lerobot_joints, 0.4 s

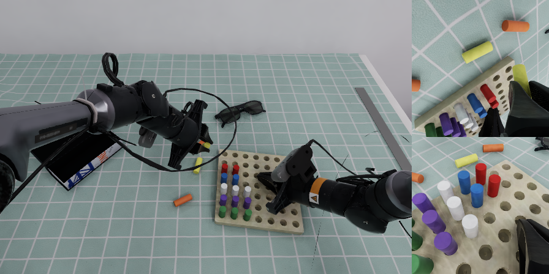R joints 16 109 -28 -37 -46 10, 331 -114 25, 58 60 -55, 71 -70 -1, 0. L joints -31 110 -76 -34 34 -61, 384 20 82, 26 -50 -83, 79 -39 48, 12. Camera 25 32 554, 63 -2 -78, -2 -100 2
{"right_j1.pos": 15.6, "right_j2.pos": 108.6, "right_j3.pos": -27.9, "right_j4.pos": -36.5, "right_j5.pos": -46.5, "right_j6.pos": 9.8, "right_grip.pos": 0, "left_j1.pos": -31.0, "left_j2.pos": 110.3, "left_j3.pos": -75.7, "left_j4.pos": -34.5, "left_j5.pos": 33.9, "left_j6.pos": -61.5, "left_grip.pos": 12}

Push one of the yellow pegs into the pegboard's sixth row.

{"right_j1.pos": 15.6, "right_j2.pos": 108.4, "right_j3.pos": -28.2, "right_j4.pos": -37.6, "right_j5.pos": -44.6, "right_j6.pos": 10.8, "right_grip.pos": 0, "left_j1.pos": -32.7, "left_j2.pos": 121.6, "left_j3.pos": -96.9, "left_j4.pos": -33.2, "left_j5.pos": 53.8, "left_j6.pos": -83.6, "left_grip.pos": 0}
